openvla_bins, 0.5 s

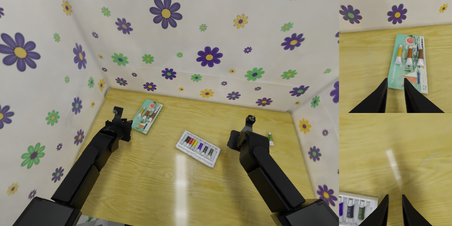R 280 128 638, 9 22 97, 93 34 -16, 20. L -180 38 658, 22 -38 90, 96 25 -13, 25. Base. Camera 678, 1 -51 -86

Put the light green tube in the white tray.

225 94 128 150 109 92 51 128 128 128 128 128 128 64 128 128 128
